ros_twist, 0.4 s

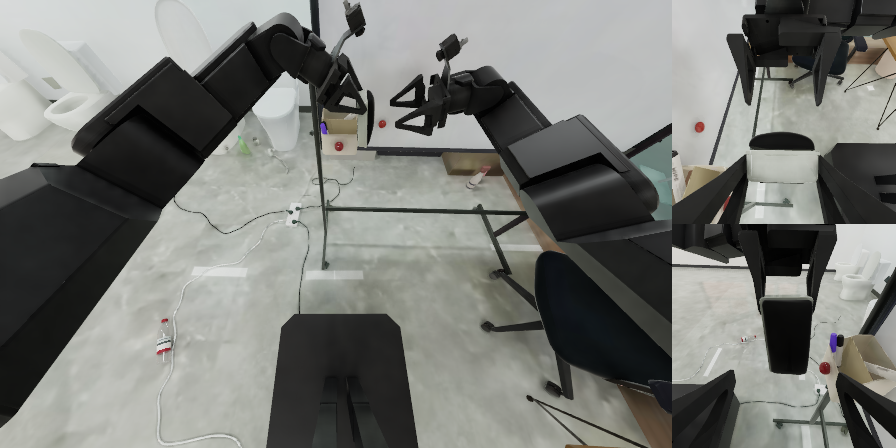R 653 -116 1093, 1 96 -28, 100 -1 0, 84. L 653 -28 1116, 0 -82 -57, -100 0 0, 53. Base. Camera 218 26 1337, 50 0 -87, 0 -100 0

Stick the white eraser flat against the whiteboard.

right_twist: {linear: {x: 0.017, y: 0.091, z: -0.021}, angular: {x: -0.10, y: -0.09, z: 0.02}}
right_gripper: {position: 0.085}
left_twist: {linear: {x: 0.000, y: 0.000, z: 0.000}, angular: {x: 0.00, y: 0.00, z: 0.00}}
left_gripper: {position: 0.048}
cmd_vel: {linear: {x: 0.000, y: 0.000}, angular: {z: 0.000}}
